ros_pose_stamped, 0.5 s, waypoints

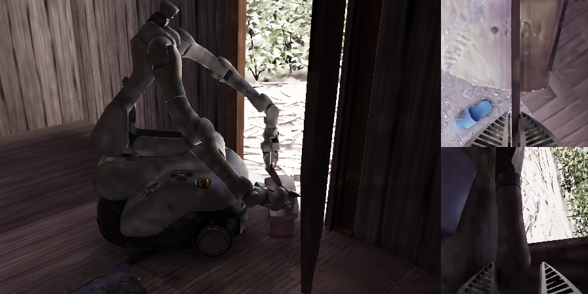R 549 -56 50, 69 60 -39, 45 6 89, 47. L 490 325 38, 4 5 -100, -99 -14 -4, 9. Base. Camera 199 -1720 914, 1 94 -34, 100 -1 0
right_pose: {position: {x: 0.5486, y: -0.0561, z: 0.0498}, orientation: {x: 0.440, y: 0.709, z: 0.526, w: 0.163}}
right_gripper: {position: 0.0474}
left_pose: {position: {x: 0.4896, y: 0.3246, z: 0.0375}, orientation: {x: -0.755, y: 0.656, z: 0.003, w: 0.031}}
left_gripper: {position: 0.0095}
base: {forward: 0.0000, left: 0.0000, turn_left: 0.000}

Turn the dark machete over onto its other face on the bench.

right_pose: {position: {x: 0.5469, y: -0.0587, z: 0.0451}, orientation: {x: 0.450, y: 0.716, z: 0.514, w: 0.144}}
right_gripper: {position: 0.0420}
left_pose: {position: {x: 0.4872, y: 0.3259, z: 0.0399}, orientation: {x: -0.756, y: 0.654, z: 0.004, w: 0.034}}
left_gripper: {position: 0.0000}
base: {forward: 0.0000, left: 0.0000, turn_left: -0.001}
